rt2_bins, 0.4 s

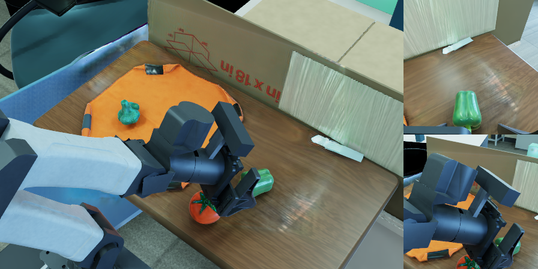R 268 -97 36, 72 -45 -53, -52 -85 2, 73. Camera -154 -346 759, 50 40 -77, 62 -78 0

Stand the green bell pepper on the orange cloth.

0 134 124 118 128 127 130 4
